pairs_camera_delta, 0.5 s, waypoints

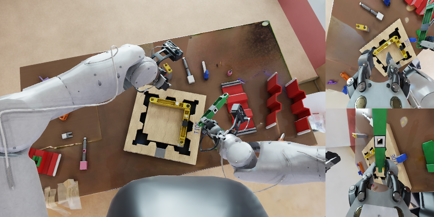R 160 49 904, -31 -44 84, 54 65 54, 25. L 5 -95 861, 33 7 94, 68 68 -28, 33. Camera 1005, 0 -28 -96

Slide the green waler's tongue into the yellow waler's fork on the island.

R: position x=-62 y=-57 z=-8 rotation rx=+17.9 ry=-14.1 rz=-11.4 grip=-25 | L: position x=+18 y=-28 z=-49 rotation rx=-2.3 ry=-3.9 rz=-24.2 grip=+1
